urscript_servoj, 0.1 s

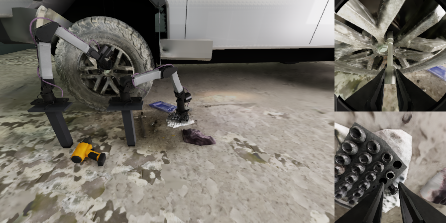R joints -57 175 110 -17 4 6, 246 -634 48, 2 -15 -99, -89 -45 5, 28. L joints -50 104 63 -7 -46 -34, 370 -29 460, 85 10 -52, 7 -99 -8, 21. Camera -878 -454 789, 86 -4 -51, -4 -100 0
servoj([-0.9918, 3.0599, 1.9148, -0.2882, 0.0635, 0.1020]) # right
rq_move(175) # right
servoj([-0.8793, 1.8231, 1.0978, -0.1199, -0.8054, -0.5900]) # left
rq_move(194) # left

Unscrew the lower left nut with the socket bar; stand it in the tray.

servoj([-0.9927, 2.9336, 1.8358, -0.2922, 0.0646, 0.1011]) # right
rq_move(143) # right
servoj([-0.8323, 1.7472, 0.9809, 0.1070, -0.6214, -0.7662]) # left
rq_move(255) # left
